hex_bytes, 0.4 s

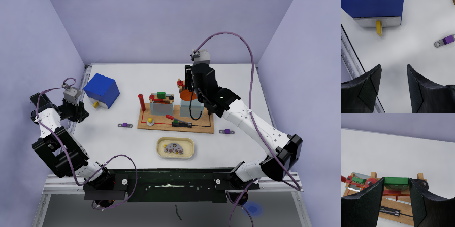R 96 607 539, -13 30 94, 99 -1 14, 40. L -428 802 477, 35 61 71, 90 -2 -43, 43. Camera 942, 0 86 50, 100 0 0

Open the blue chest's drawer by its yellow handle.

7C985D8516F4800845B2F7A86F5A218367A07F87DB
